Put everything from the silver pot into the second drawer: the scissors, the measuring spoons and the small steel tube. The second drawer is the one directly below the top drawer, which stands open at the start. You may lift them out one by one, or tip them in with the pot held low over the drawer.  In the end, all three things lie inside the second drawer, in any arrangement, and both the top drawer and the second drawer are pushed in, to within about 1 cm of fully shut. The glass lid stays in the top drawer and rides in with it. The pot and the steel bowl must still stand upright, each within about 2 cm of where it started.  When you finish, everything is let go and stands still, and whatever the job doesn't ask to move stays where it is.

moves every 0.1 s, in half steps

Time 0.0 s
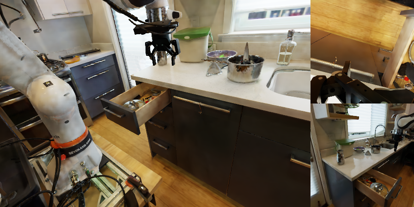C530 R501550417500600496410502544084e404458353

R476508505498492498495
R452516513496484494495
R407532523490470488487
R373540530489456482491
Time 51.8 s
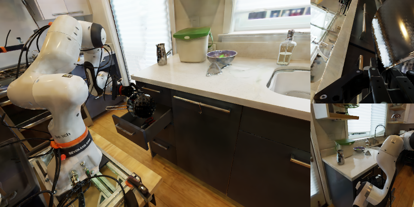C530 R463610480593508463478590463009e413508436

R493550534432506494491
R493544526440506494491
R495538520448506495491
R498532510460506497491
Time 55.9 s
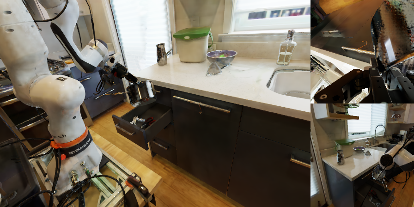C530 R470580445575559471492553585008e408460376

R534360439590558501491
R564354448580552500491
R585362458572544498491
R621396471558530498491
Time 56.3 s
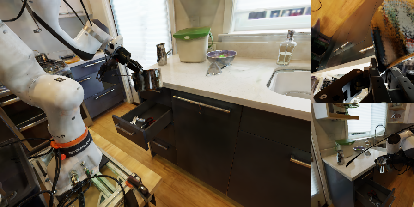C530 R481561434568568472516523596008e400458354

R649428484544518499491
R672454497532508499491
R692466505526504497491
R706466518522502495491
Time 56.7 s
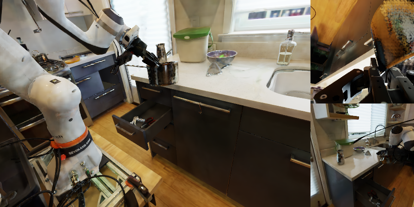C530 R503555426566572477523511597008e400459351

R715466528520500495491
R721470534518498495491
R725472538516496494491
R725476540514496492491
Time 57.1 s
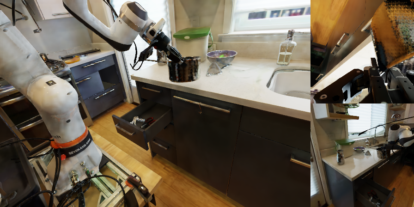C530 R530553423565573480523506597008e410458360

R727478544512494492491
R725480546512492492491
R725484550512492492491
R725486552512490494491
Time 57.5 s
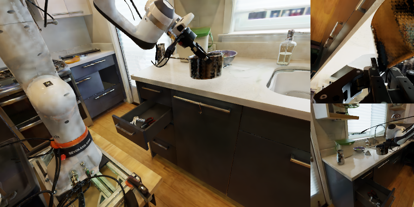C530 R557552422565574482521506598008e425461372

R725488552512490492491
R721492554512490492491
R715496554512490490491
R696508556512492490491
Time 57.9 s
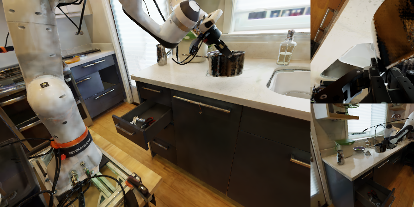C530 R582554422565575484518506598008e442469382

R678518559512492488491
R652534562512494490491
R634544564512496490491
R612546561514496490491
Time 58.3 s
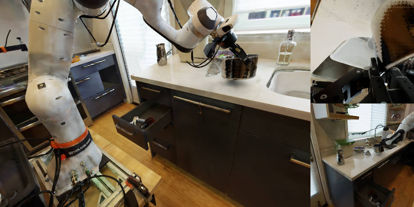C530 R598561425565575484516507598008e455479389

R598542557514496488491
R579532548516498488491
R561526540514498490491
R543532533514500492491
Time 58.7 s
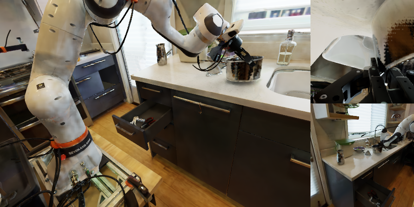C530 R606565428567573486515506599008e461485391

R533538529512500494491
R529542527512500494491
R527544525512500496491
R525544523512500496491
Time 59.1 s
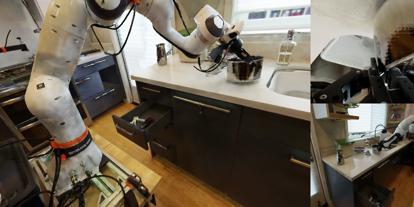C530 R607566429567573486515505599009e461487392

R523542523510500496491
R523538523510500496491
R521536523510500496491
R521536523510500496491
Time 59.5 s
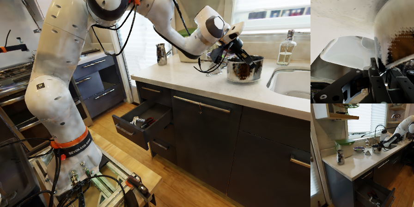C530 R607567429567573487515504599009e462487392

R521536523510498496491
R519532521508498496491
R516526512
R510516506
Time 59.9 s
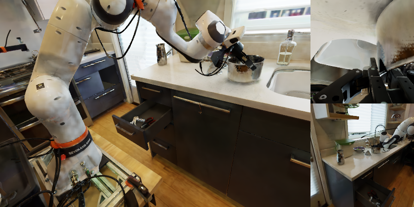C530 R609571432569572490514500599010e464490393

R504506504
hold
R496500500
R494500500
R494500500
R494500500
R494500500
R494500500
R494500500
R494500500
R494500500
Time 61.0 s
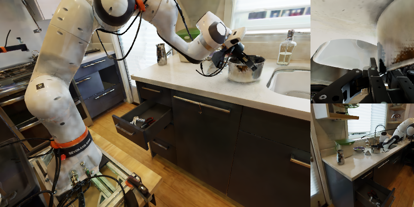C530 R610571432569572490514500599010e465491393

R494500500500500502528
R494500500500500502528
R494500500500500502527
R498496496500502500519
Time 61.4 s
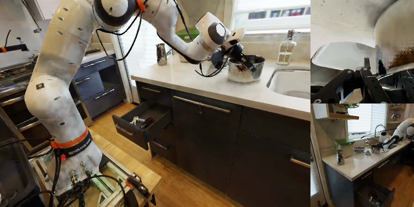C530 R609573433568572490514500599033e465491393

R502492492500502500509
R502490492
R502490492
R500490494
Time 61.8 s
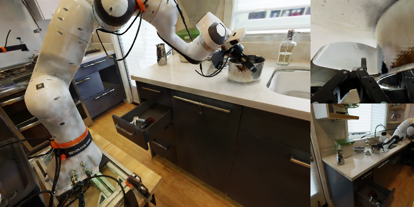C530 R610572432568572490515500599038e465491393

R500490496
R500492498
R498496498
hold
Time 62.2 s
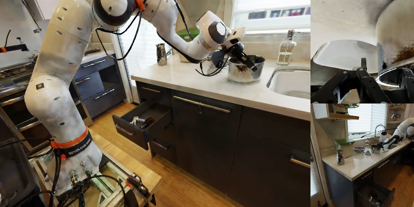C530 R610571432569572490515499599038e465491393

R496488500
R494474500
R490448502
R486426504
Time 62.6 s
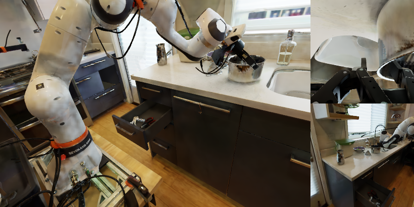C530 R610567431569572490515500599038e463489392

R470414505
R456410505
R410422499
R370436494
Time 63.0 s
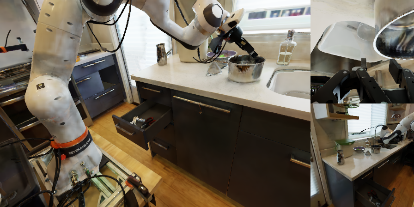C530 R605553432569571490515499599038e457482390

R330460493494492506500
R302476490488488508500
R286500496482480513492
R280516504476472515492
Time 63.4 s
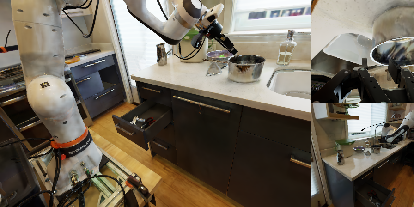C530 R581549434567573490507507599032e441469384

R282526510471466517490
R286530514467460519495
R289528516465458519491
R293524516464458517494
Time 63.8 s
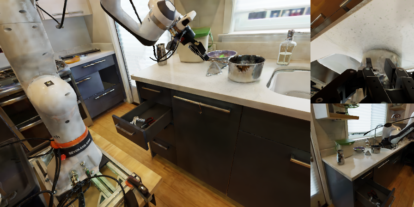C530 R550554438561579489488523597021e426461375

R299522516464456515491
R303520516464456515495
R307520517466456515492
R309520517466458515495
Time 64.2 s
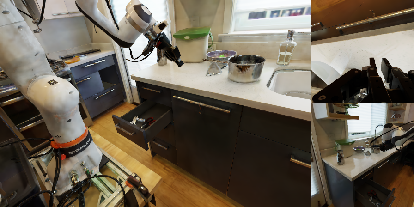C530 R520559442556582487465538585011e414458367

R311524519468456517492
R315528519468454515495
R321538517468452515494
R328548515466448513500
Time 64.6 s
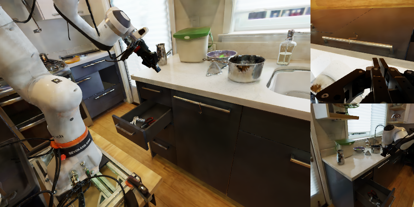C530 R492565446552584484443548566002e407458361

R334560513466444511500
R338570513466440509500
R344582512466436507500
R346590510466434507500
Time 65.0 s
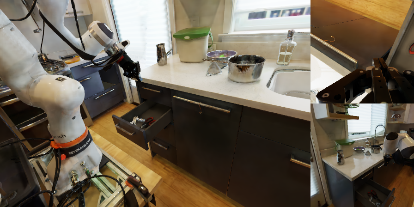C530 R466576447553583484424555535001e404458360

R348598512468432507499
R349604516468430507499
R351610524468428509499
R351616528468426509499
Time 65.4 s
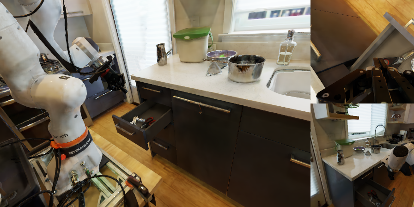C530 R442590446555582487417555496001e403458364

R349620532468426509499
R347624534468426509499
R349626536468428511499
R351628538468432511499
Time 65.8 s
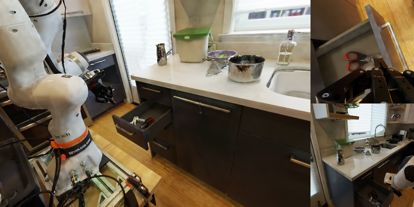C530 R421606446557582493425549457001e403460378

R371632546474442511499
R387638551478452511499
R416646552484466512499
R438652552488478510499
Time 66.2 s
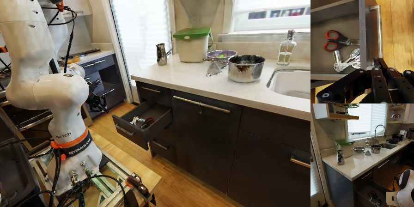C530 R408621448557582497438541433001e404467397

R463650551494490510499
R477646549500496508499
R485628546502500508499
R487610542504502506499
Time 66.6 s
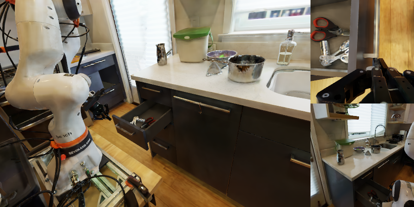C530 R407638452557582496441537429001e405477415

R483584536506504506499
R483564534506502506499
R481544529508502506499
R483532526508502506499
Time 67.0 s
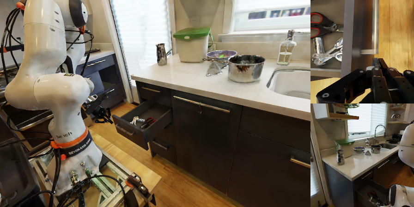C530 R407645453557582495440537429001e406483421

R483524524508502506499
R483522522508502506499
R483522522508500506499
R485522520508500506499
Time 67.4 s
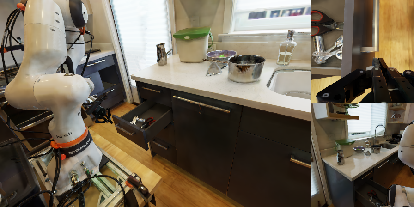C530 R406645454556583496440537429001e405484422

R488520516506502504499
R492516510
R494510506
R498504504
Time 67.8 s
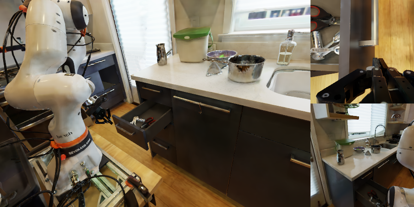C530 R404648456555584497439538431001e405486423

hold
R502496500
R502494498
R500496498
R500496498
R500496498
R500496498
R500496498
R500496498
R506496502
R510496508
R518496517
R523496525
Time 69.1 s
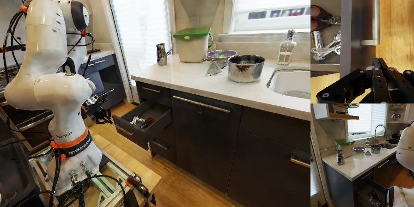C530 R405648457555584498438538431001e405486423

R533496539502498500499
R541498547502498498499
R558500566510498490499
R570504580516498484499
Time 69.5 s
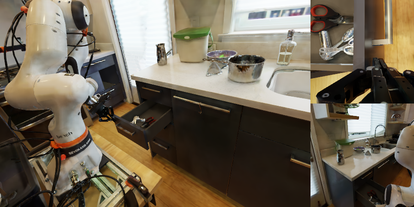C530 R410647462556583500439542432001e406487424

R591504605527498475499
R609504623533500467499
R616504633537502461499
R620504637539502459499
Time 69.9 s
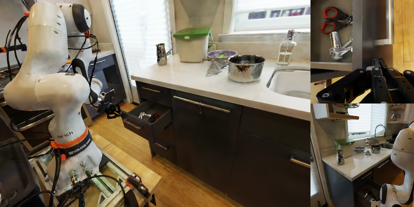C530 R422648476565575513446558439001e405491427

R618504635539502459499
R614504633539502459499
R606506627537502461499
R601506621535502463499
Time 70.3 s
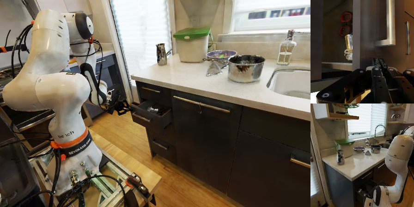C530 R437647492576559525456576452001e403499432

R591506611529502471499
R583506600523502475499
R572506588517502480499
R564506580512502484499
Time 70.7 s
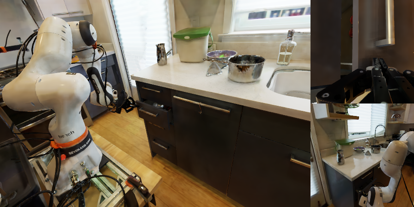C530 R447648504582549530464584461001e403507436

R554506568508500488499
R546506557506500490499
R539506545504500492499
R535508539502500494499
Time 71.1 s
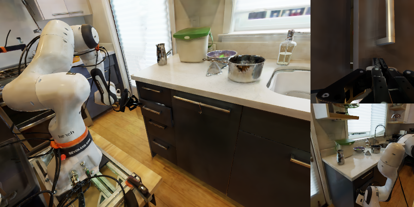C530 R452647511583546532466587464001e404510438

R529508531
R527508529
R525508525
R523508525
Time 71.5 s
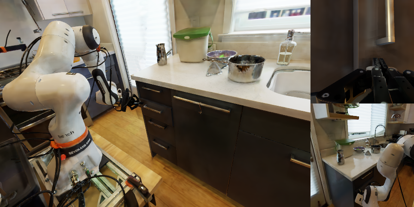C530 R454647513583545532467587465001e405512438

R521508523
R519508521
R519508519
R518508517
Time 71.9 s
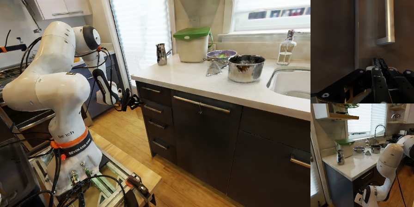C530 R455647513584545532467588465001e405512439

R518508517
R516508514
R512508510
R506508504
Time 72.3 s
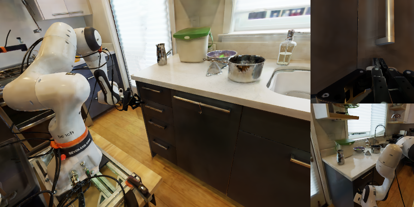C530 R456648515584544532468587464001e406514439

R504504500
R504500500
R504498500
R504496500
R504496500
R504496500
R504496500
R504496500
R504496500
R504496500
R494492490
R485488480
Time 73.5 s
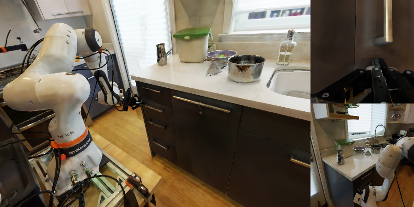C530 R456649515584544532468587463001e406514439

R465476457500502500514
R444464436500502500505
R420442412500502500532
R405420391502502500524
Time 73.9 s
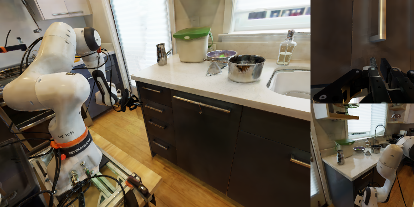C530 R451648512583544533469587462015e404512438

R401406381502504500540
R405398377502506500540
R421406386502506500540
R437416394502506500540
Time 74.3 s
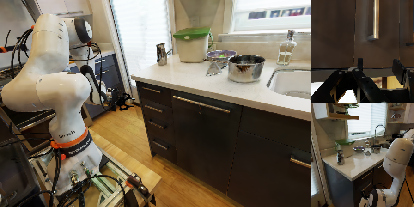C530 R438638504583544533469587462052e399501433

R459434409502506500536
R472448419500506500527
R484462432500506500517
R490470440502506500508
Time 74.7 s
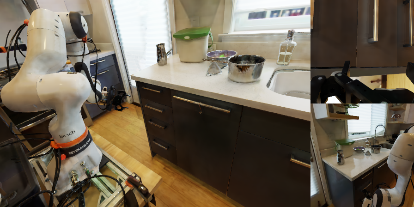C530 R434634499583544533469587462084e398496430

R492474446
R491476448
R491476450
R491476452
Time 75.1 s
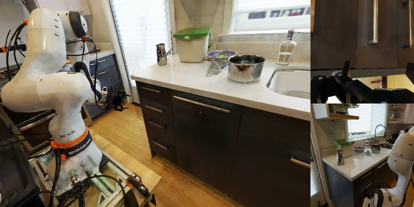C530 R434633498584544533468587463084e397495429

R491478456
R493484462
R499494470
R503502480
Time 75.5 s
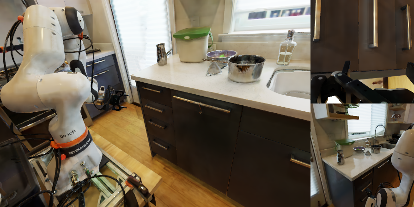C530 R433630493584544532468588465084e396492427

R504506490
R504508500
R504506504
R504506506
R504506506
R502506506
R502506506
R502506506
R502506506
R500506506
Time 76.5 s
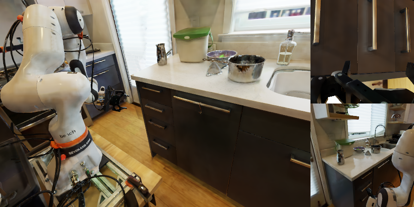C530 R433630492584544531468588464084e396491427

R500506506
R498506506
R498506504
R500504502
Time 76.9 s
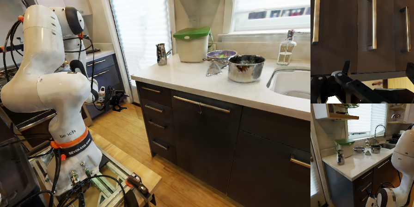C530 R433631492584544531468588465084e396492427

hold
hold
hold
hold
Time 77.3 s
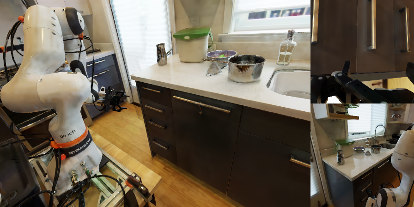C530 R433631492584544531468588464084e396492427

hold
hold
hold
hold
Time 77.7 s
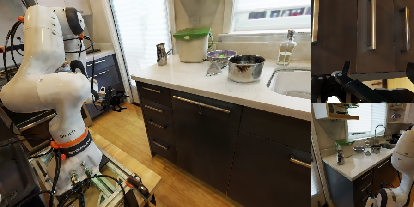C530 R433631492584544531468588464084e396492427

hold
hold
hold
hold
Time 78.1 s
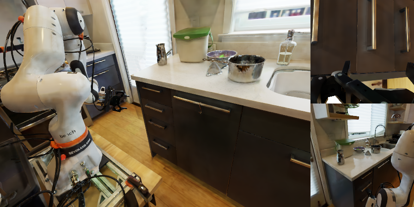C530 R433631492584544531468588464084e396492427

done
